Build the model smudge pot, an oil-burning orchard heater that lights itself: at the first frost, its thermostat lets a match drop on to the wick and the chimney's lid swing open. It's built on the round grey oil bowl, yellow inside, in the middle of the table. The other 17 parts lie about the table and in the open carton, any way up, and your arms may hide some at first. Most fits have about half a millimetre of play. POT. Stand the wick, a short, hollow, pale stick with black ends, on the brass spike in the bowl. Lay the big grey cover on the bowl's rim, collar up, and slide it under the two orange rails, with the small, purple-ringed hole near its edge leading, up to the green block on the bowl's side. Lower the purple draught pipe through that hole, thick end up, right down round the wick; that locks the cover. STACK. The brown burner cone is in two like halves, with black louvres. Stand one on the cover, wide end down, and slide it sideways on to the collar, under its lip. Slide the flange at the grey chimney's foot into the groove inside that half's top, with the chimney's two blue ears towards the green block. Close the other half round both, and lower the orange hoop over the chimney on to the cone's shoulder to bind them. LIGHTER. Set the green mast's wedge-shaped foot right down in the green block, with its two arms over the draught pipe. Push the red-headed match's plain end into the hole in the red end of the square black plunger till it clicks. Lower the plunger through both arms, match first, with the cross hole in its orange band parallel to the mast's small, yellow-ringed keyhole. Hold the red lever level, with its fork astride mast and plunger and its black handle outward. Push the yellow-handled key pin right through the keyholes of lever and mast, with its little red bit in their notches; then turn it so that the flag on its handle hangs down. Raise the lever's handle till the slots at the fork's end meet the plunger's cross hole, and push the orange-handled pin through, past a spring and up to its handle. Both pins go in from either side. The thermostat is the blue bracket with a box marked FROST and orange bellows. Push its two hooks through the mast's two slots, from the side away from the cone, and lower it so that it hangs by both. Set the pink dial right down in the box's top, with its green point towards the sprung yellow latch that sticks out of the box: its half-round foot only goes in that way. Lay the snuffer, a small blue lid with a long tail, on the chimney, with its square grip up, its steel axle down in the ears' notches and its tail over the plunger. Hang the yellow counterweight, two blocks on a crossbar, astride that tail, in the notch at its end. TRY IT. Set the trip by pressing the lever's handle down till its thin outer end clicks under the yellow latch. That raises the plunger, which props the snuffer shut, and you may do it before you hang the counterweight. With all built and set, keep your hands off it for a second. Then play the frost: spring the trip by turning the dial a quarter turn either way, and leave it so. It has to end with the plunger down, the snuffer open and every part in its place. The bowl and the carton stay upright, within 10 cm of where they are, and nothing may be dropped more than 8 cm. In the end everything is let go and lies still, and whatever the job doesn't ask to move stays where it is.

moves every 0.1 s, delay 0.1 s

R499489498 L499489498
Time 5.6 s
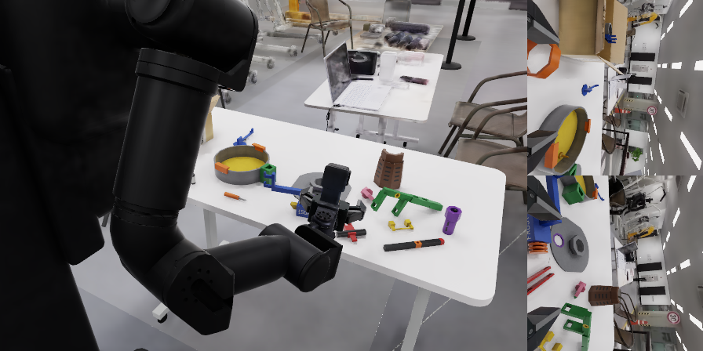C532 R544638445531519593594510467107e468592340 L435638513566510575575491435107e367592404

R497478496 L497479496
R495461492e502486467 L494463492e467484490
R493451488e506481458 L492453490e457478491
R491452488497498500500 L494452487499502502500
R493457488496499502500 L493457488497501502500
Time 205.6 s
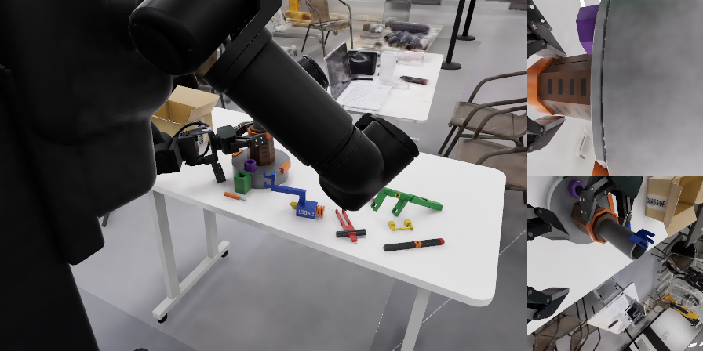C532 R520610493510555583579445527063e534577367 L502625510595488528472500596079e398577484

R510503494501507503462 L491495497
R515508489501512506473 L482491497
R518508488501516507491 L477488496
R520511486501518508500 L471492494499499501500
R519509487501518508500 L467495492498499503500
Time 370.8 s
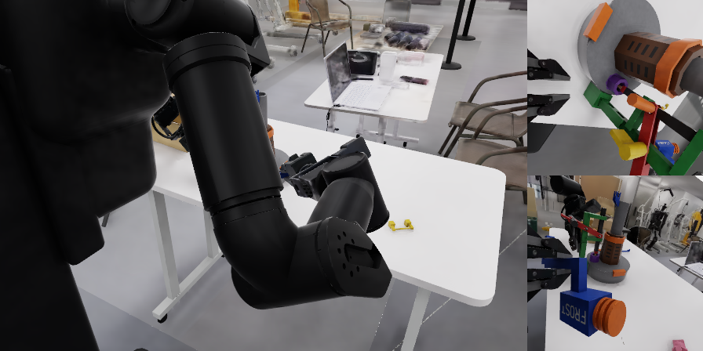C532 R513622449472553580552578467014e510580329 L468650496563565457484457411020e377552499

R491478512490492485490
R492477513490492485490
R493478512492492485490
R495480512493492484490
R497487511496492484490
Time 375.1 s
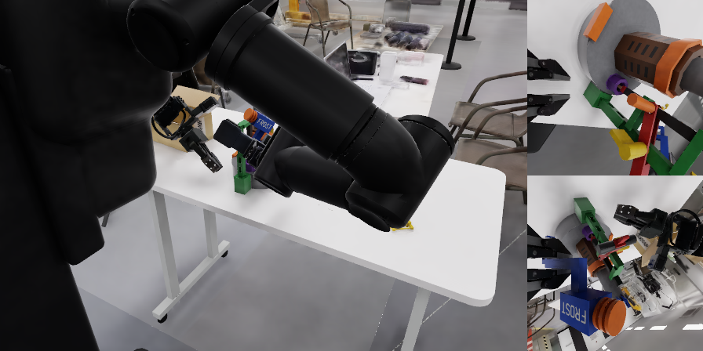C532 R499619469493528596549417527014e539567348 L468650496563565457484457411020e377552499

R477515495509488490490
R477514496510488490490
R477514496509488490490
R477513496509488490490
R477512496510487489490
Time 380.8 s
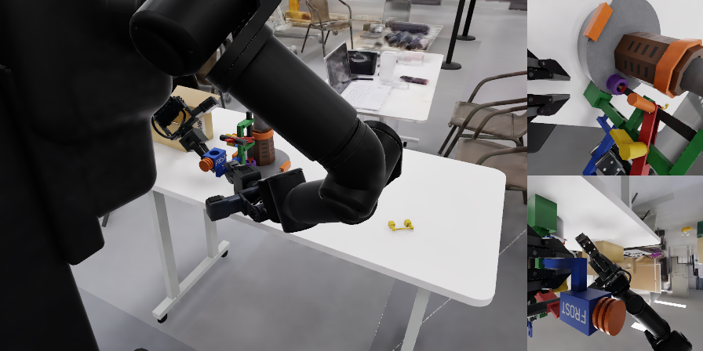C532 R476633472448501586500400501014e533577367 L468650496563565457484457411020e377552499

R503500505
R502500504
R502500504
R502500503
R502499503
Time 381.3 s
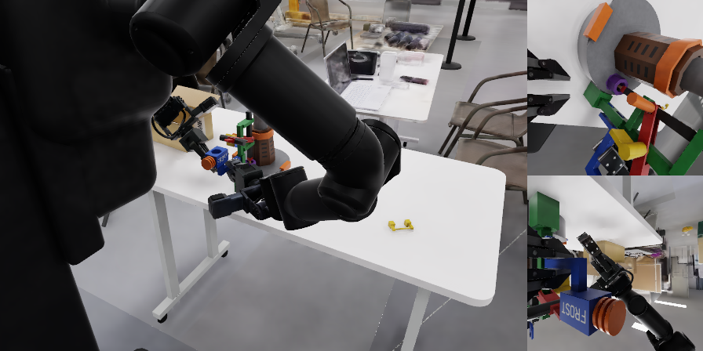C532 R477633474448501586500400501014e533577368 L468650496563565457484457411020e377552499

R502500504
R503500505
R502501503
R501503501
R501504501
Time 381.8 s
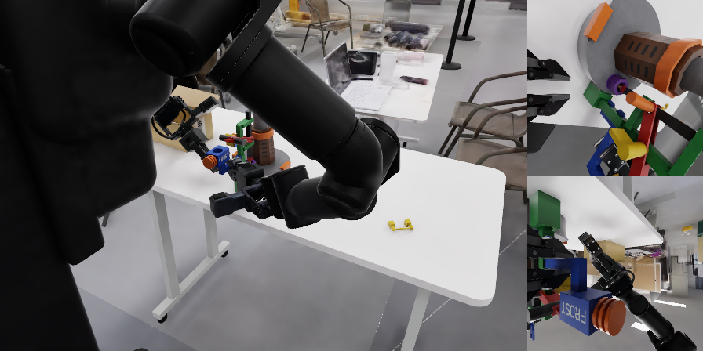C532 R477633475448500585501400501014e533578369 L468650496563565457484457411020e377552499

R501506500
R501507499
R501508499
R501506499
R501504499
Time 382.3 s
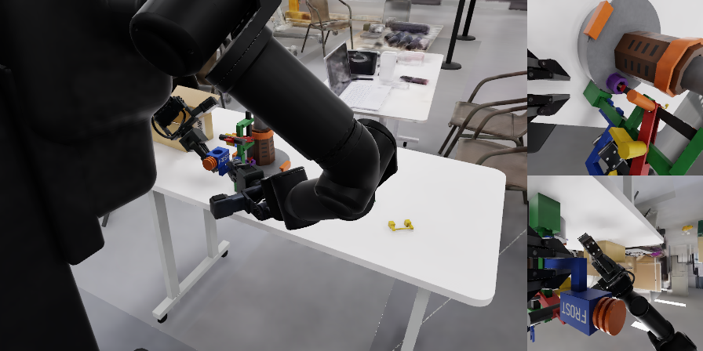C532 R477635475448500585501400500014e532578370 L468650496563565457484457411020e377552499

R501503499
R501503499
R501503499
R501503499
R501502499
hold
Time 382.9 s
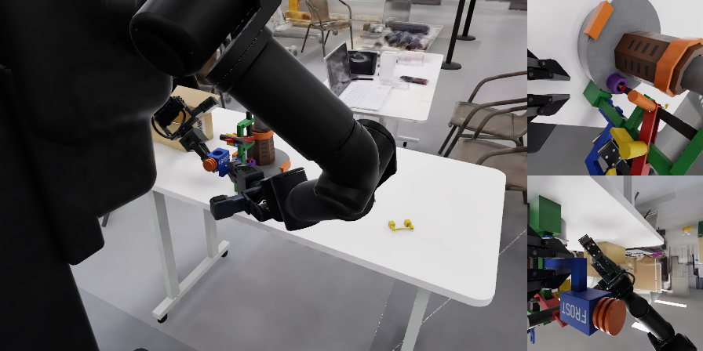C532 R478635475448501586500400501014e532578370 L468650496563565457484457411020e377552499

hold
hold
R500500499500500501514
R500500499500500501509
R500500500500500500507
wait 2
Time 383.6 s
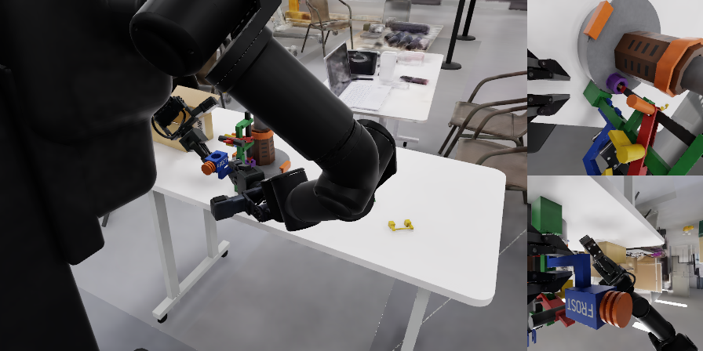C532 R478636475448500586500400501022e532578369 L468650496563565457484457411020e377552499

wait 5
R503500494
R506500489
R513501481499501501500
R518501477
R527503480497505503500
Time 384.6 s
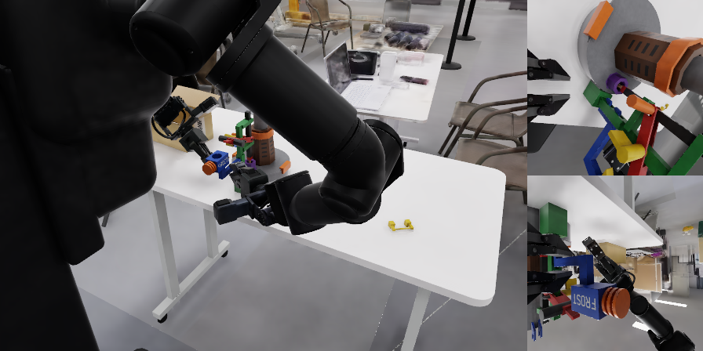C532 R482635469449500586501400501022e534576366 L468650496563565457484457411020e377552499

R534504486495508505500
R523503491496506504500
R524504495495507504505
R531505496494509506505
R532505495494509506500
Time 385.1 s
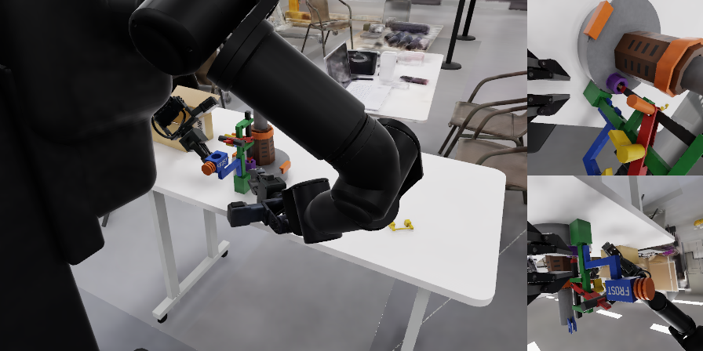C532 R496637465460504592511401509026e537573359 L468650496563565457484457411020e377552499

R533506495494510506500
R535506496493510506500
R533506496494509505500
R534506496494510505500
R535507495493510507500
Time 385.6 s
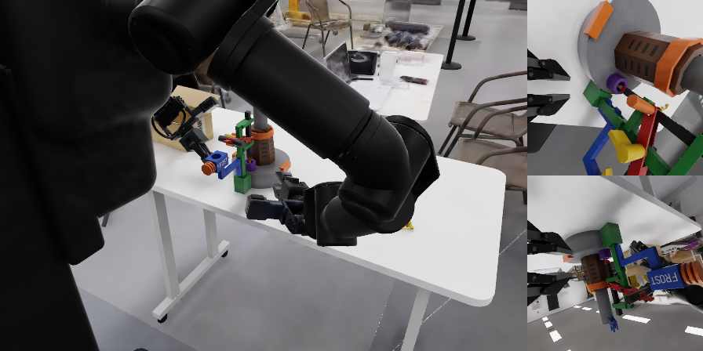C532 R512639464476510596524404516026e538570355 L468650496563565457484457411020e377552499

R533506495494509506500
R534506495494510505500
R536506495493511506500
R533505495494509505500
R533505496494509506500
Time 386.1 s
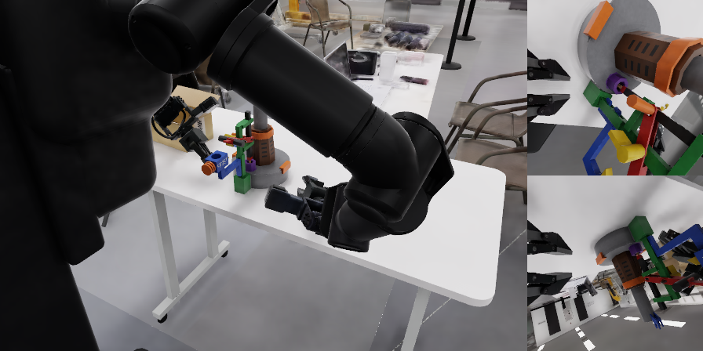C532 R531642462492520598539411522026e539568352 L468650496563565457484457411020e377552499

R536506495493510507500
R533505495494510505500
R533505495494510505500e499498493
R535506495493510506500
R534505495494510506500
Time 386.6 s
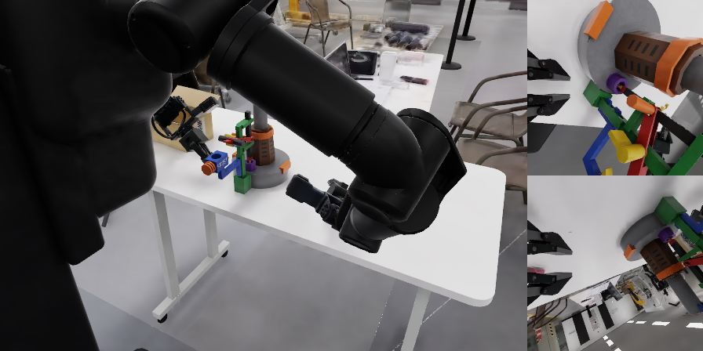C532 R547645460505532595553419524026e540566350 L468650496563565457484457411020e377552499

R534505495494510505500
R534506496494510506500
R534504496494509505500
R521501498497505502500
R516502501498504501500
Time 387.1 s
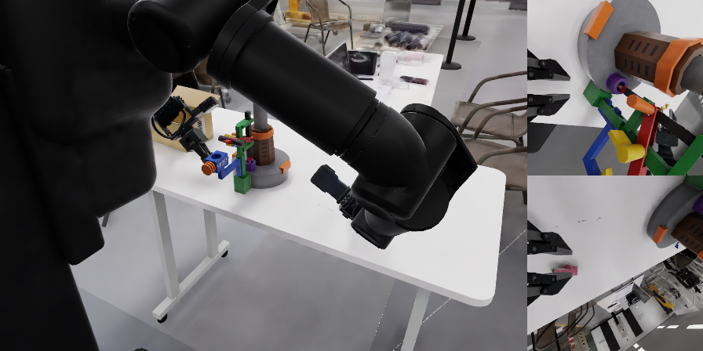C532 R560646458514540591562425523026e541565350 L468650496563565457484457411020e377552499

R516505502497505503500
R517503504498505503500
R514502504498504502500
R511503503498503501500
R507501502
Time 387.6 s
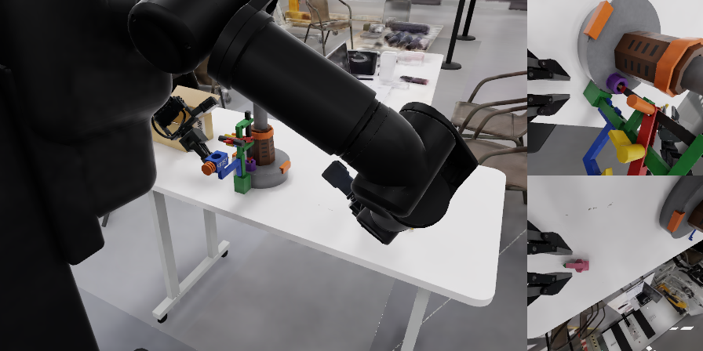C532 R567649459518545588566429523026e541565351 L468650496563565457484457411020e377552499

R506502503500502501500
R505503505
R504503507
R505503506499501501500
R504502504
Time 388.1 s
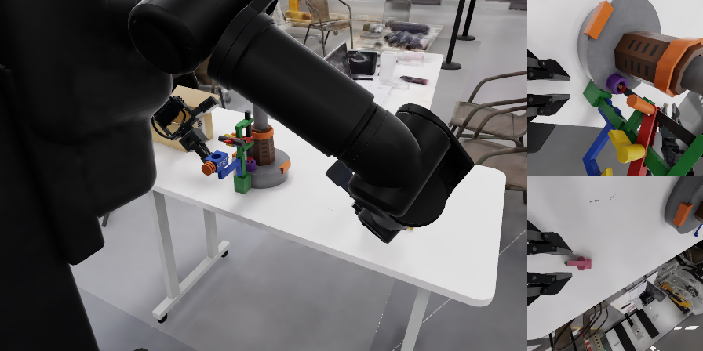C532 R568650461519546587567430522026e541567353 L468650496563565457484457411020e377552499

R503500502
hold
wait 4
R500503505
R501506510
R501508516
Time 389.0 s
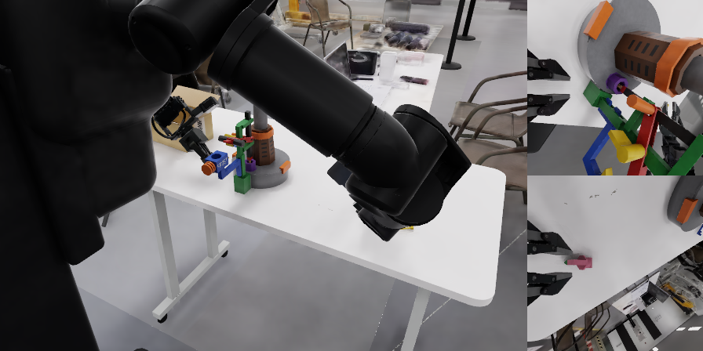C532 R570651463520546586568430522026e540568356 L468650496563565457484457411020e377552499

R503509519
R502508518
R502506514
R501505510
R501504507
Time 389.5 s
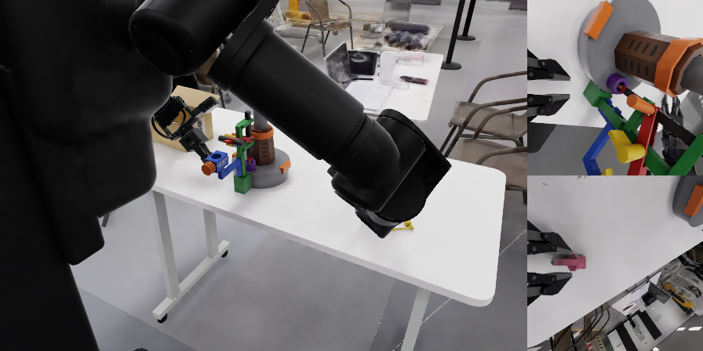C532 R571655470520546587568430522026e537572364 L468650496563565457484457411020e377552499

R500502505
R499501503
R499501501500499500473
R499501500500499500473
R499501500500500500484
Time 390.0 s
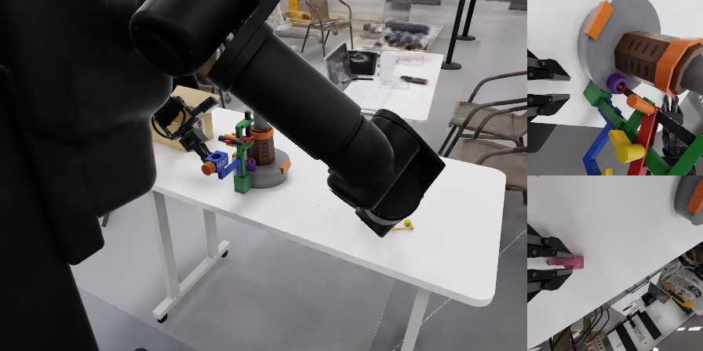C532 R572656472520546587568430522010e537574366 L468650496563565457484457411020e377552499

R498500501500500500491
R498500500501500500491
R499500500501499500491
R500498499
R500493500
